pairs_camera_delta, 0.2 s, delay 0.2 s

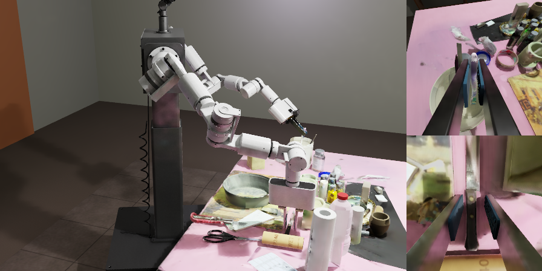R 319 327 1694, 5 89 46, 95 11 -30, 28. L 466 -15 2140, 64 74 -21, -58 28 -77, 7. Base. Camera 905, 0 -94 -34

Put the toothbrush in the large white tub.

R: position x=+0 y=+2 z=+2 rotation rx=-0.1 ry=+0.1 rz=+0.4 grip=-1 | L: position x=-1 y=+4 z=+2 rotation rx=+0.1 ry=-0.1 rz=+0.0 grip=-7 | base forward=+0 left=+0 turn_left=+0.0
